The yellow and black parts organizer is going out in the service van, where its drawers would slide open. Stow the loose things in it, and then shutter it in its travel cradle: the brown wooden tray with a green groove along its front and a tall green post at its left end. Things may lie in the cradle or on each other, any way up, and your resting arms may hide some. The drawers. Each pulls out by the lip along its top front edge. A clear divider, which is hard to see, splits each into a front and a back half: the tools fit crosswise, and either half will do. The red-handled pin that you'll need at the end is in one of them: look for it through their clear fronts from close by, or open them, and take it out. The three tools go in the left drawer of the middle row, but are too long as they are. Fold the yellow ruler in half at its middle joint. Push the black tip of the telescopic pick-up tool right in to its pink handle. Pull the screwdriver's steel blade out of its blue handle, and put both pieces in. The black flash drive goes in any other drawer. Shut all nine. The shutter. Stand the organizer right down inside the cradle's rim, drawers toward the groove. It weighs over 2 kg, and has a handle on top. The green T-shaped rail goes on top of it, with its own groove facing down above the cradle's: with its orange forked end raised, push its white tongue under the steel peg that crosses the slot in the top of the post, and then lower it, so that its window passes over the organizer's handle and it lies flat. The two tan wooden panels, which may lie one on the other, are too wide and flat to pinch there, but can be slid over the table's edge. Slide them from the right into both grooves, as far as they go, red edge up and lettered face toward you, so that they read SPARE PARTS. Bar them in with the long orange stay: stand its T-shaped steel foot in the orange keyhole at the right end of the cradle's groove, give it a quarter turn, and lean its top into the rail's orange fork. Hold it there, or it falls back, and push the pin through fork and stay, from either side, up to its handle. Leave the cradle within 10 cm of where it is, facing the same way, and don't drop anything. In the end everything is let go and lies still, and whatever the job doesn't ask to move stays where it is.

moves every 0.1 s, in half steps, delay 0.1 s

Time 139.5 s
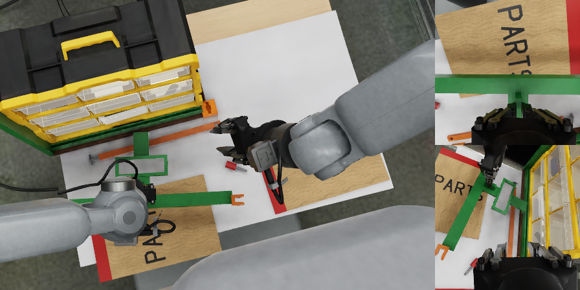C578 R499747307449584518464461585039e591613315 L457777287501597524400502496010e382659249

R532538490490502488500
R529540497490502488500
R537552497486504487500
R544560504484504485500
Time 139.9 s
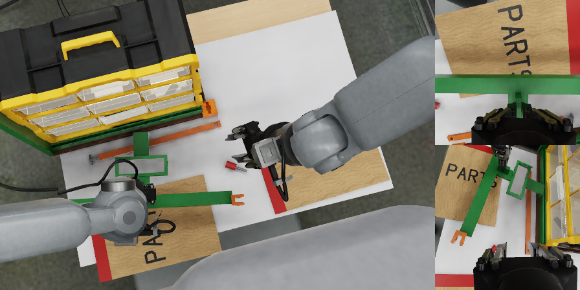C578 R507756305458590511464473589039e589614316 L457777287501597524400502496010e382659249

R530544501488504488500
R524542513490504490500 L502470498496496499490
R528552513488502490500 L503442494494490499490
R535562523486504485500 L506424501496490497490
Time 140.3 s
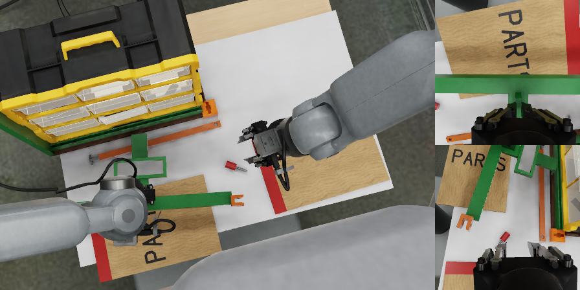C578 R514766306467594503465485592039e586617317 L457774286500598521400501493010e381658249

R526544515490502488500 L506446499498494498490
R519542520492502490500 L504446501498492498490
R524552523488504490500 L503436494494488497490
R529562530488504488500 L504424501496490497490e487480481
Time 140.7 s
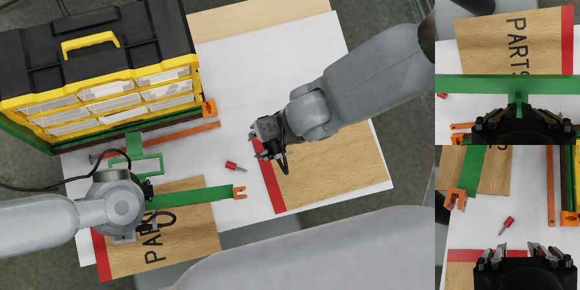C578 R520776310475597495467496594039e582621319 L457762284500598518401502486010e379653247

R518544522492502490500 L506446503498494498490e490488486
R516544521491502492500 L506446499498492498490
R520552524488504490500 L503436496496490499491
R529562532486504485500 L504424503496490497490
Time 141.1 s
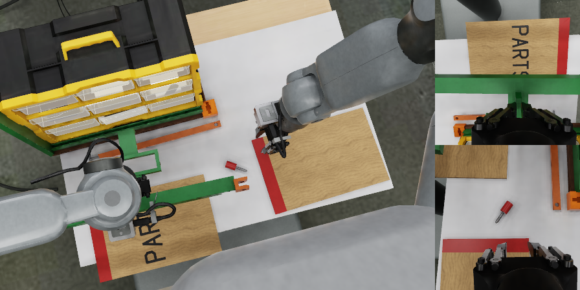C578 R526786314483598487470507595039e577627321 L457750283500599514402503479010e377650245

R514544523491502492500 L503446505498492498490
R502520513 L501446506500492498490
R498506500 L502436500496490497490
R494500499 L503424509498490498490e495446503
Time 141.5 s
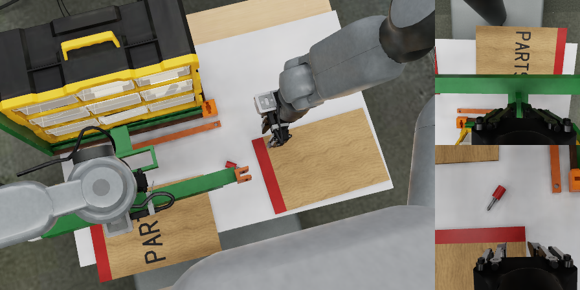C578 R529793318487598483472513595039e573633322 L458737283501599511404504472010e376644244

R494500499 L501446508500494498490e499448508
R494500499 L498448514500494498490
R496500499 L499438514498492498490
R496500499 L497426528502492498490
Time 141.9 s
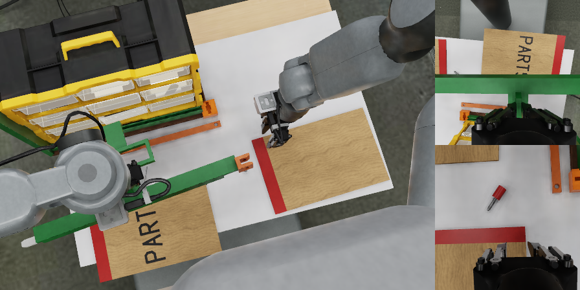C578 R529793318487598483472513595039e573633322 L458725284502600509406505466010e375636244

R496500499 L498450520502494498490e500452500
L497454528503496496490e501446496
L494444535503496496490
L493436548505494495490
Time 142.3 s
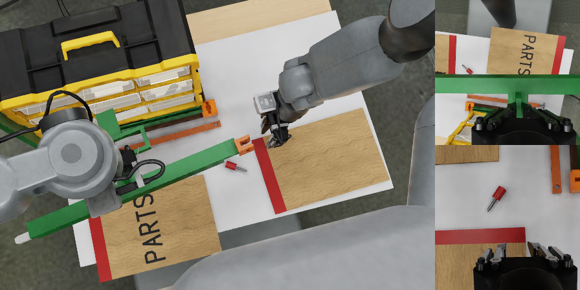C578 R529793318487598483472513595039e573633322 L458714288504599509407507463010e375627243

L494454533505494497490
L494454533504494499490e505454497
L496446536501494496490e507444495
L493434550505494497490
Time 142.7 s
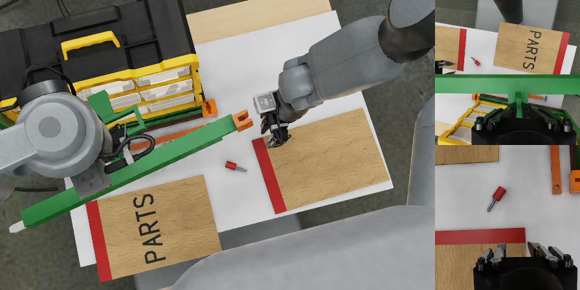C578 R529793318487598483472513595039e573633322 L457705293506599511409510460010e375622242

L494456535505496497490
L494472546507502495490
L491478561509504496490e505476497
L488476577511502494490e506472501
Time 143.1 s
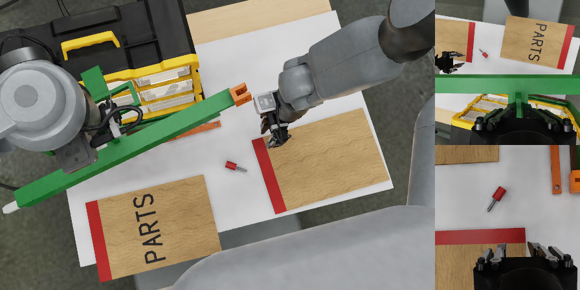C578 R529793318487598483472513595039e573633322 L456696301509599514409514460010e375616241

L491484549507500497490
L491500549507504497490
L493510562511510496490
L487514573511508494491
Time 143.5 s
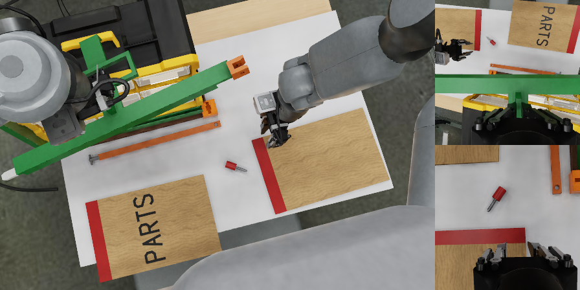C578 R529793318487598483472513595039e573633322 L455693313513597520409519464010e376613241

L491510549507506495490
L491514547507506497491
L495516552509508496490
L491516549507506495490
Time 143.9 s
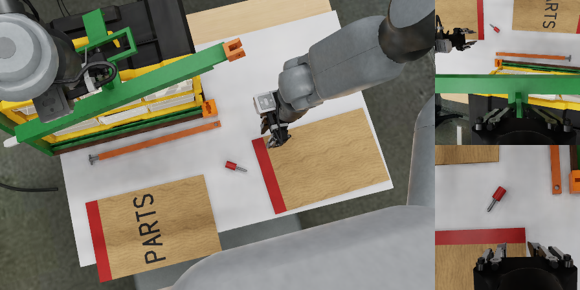C578 R529793318487598483472513595039e573633322 L453696326518595527407525472010e376616243

L493512541505504497490
L494510535505504497490
L498506522
L492506513
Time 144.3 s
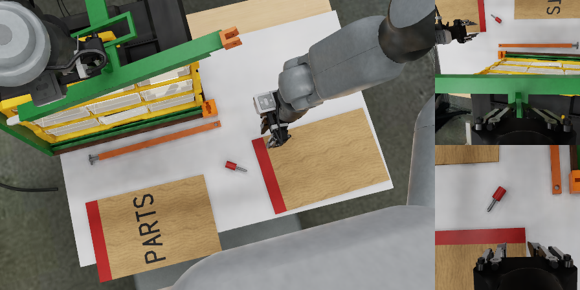C578 R529793318487598483472513595039e573633322 L452698333521593529407528477010e376619244

L490508512
L490508510
L490508508
L490506510
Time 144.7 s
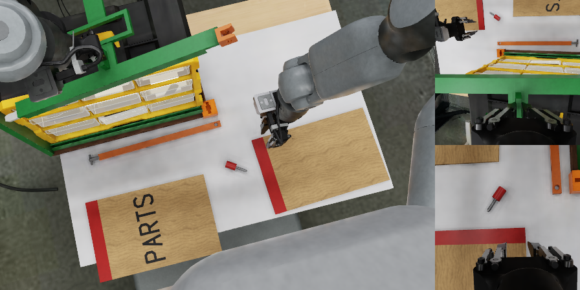C578 R529793318487598483472513595039e573633322 L450700335521593530407528477010e376619245

L488506510
L490506510
L493504505
L497502504
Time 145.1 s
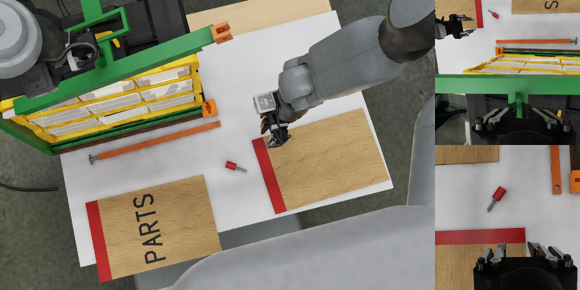C578 R529793318487598483472513595039e573633322 L448701337521593530407528477010e376620245

hold
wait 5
R500510500 L491500503
R500518500 L483500505502500500490
R500524498 L477500502
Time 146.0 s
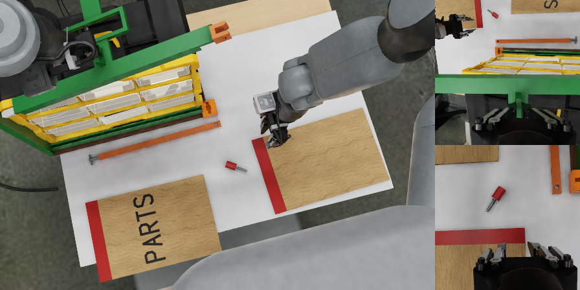C578 R529794318487598483472513595039e573634322 L447701337521593530407528477010e376620245

R500526500 L478502496
R500520500 L479502494
R502514500 L477502494
R501508494 L477500494
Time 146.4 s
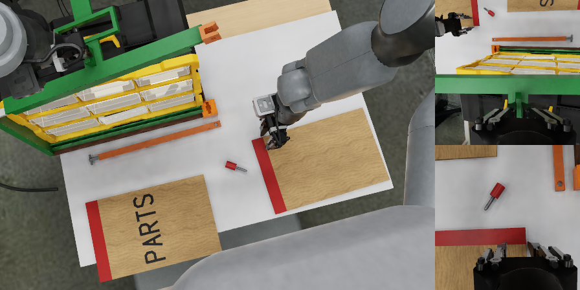C578 R529798318487598482472513595039e572638323 L443701337521593530407528477010e375621242

R504504489 L479500494
R515502472500492498500 L490514498499500508490
R528502456500484498500 L502528502497500518490
R539502444498482498500 L510534502494500519490
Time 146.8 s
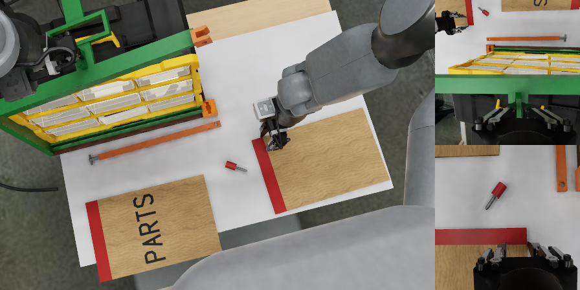C578 R529799317487598484468511594039e572638322 L440703336517594530406524477010e375621241

R543504441496482497500 L510532502494500519491
R545504445496482497500 L506530501495500517491
R500500500500500500500 L500500500500500500490
R500500500500500500500 L500500500500500500490
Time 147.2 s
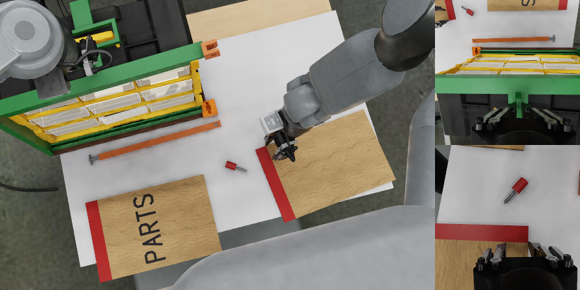C578 R533799311489598483460511591040e572637323 L442709336507596526404513477010e379620250

R494500509506494503500
R508500491 L506504499
R507500493
R507500493
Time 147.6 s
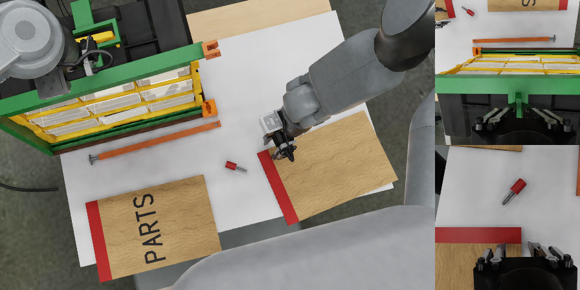C578 R532799312487598485459509591040e572637323 L442709336506596526404513477010e379620250

R507500495
R507500495
R507500497
R507500497
R511500486494504497500 L498506500500500502490
R513498476491508494500 L496512499499498506490
R521498471495500495500 L498516500497500508490
R526500468498488500500 L502516500497500508490
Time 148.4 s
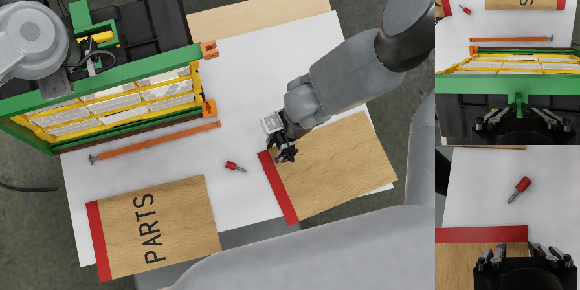C578 R533798309490598481461513591040e572637322 L442711336503597526403510476010e380620252

R533500461498484500500 L500516502497500508490
R535498464500486498500 L502514500499500506490
R535498462500486498500 L500512500499500506491
R535498462498486500500 L500512498497500506490
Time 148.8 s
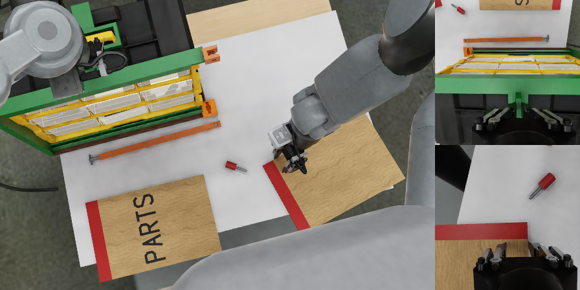C578 R538799303491598480453513587040e572636322 L442713337499597525403505476010e382620255

R535498464498486500500 L500508500
R535498466500486498500 L500504500
R533498463500484500500
R533498461498484500500
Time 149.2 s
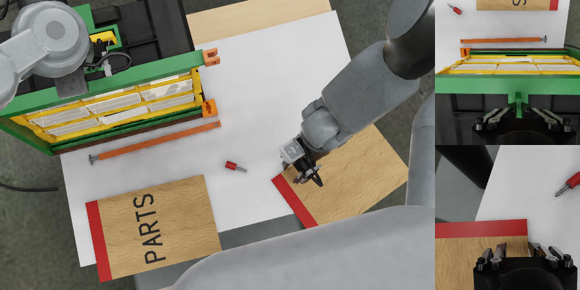C578 R545799296494598480443513581040e573635322 L442715337497597523403503476010e383620257

R520484479498492498500
R505470497
R498466500
R503470492
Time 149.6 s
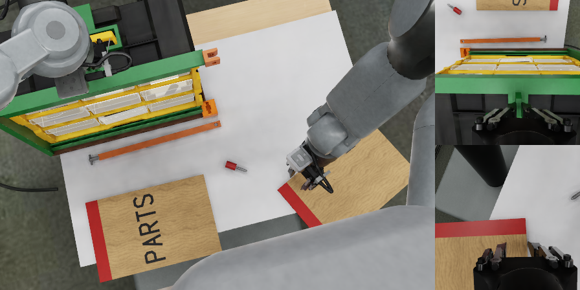C578 R548795292496598478438514577040e573633322 L442715337497597523403503476010e383620257

R506474487
R506478491
R503482492
R503484492
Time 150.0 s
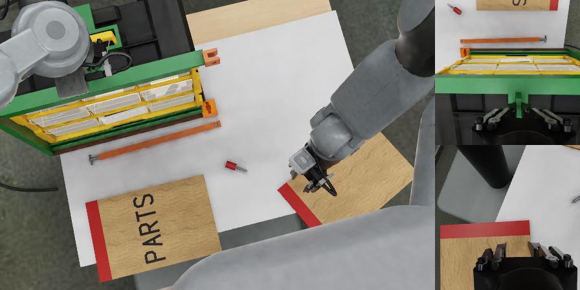C578 R548791290496598478438515577040e574628322 L442715337497597523403503475010e383620257

R503486494
R505486495
R505486495
R503490496
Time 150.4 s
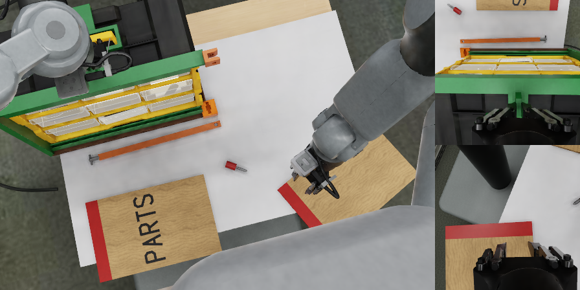C578 R549788288496598478438515577040e575626322 L442715337497597523403503475010e383620257

R500494498
hold
hold
hold
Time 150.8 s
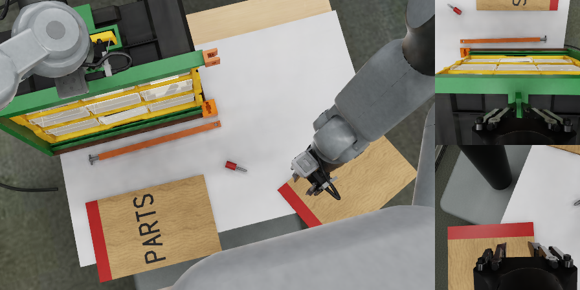C578 R549787288496598478438515577040e575626322 L442715337497597523403503475010e383620257

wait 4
R522498482511504508489 L500500500500500500518
R542496461521508516489 L500500500500500500519
R549494444512510512492 L500500502502500500516
R550496440512514512500 L500500502502500500505
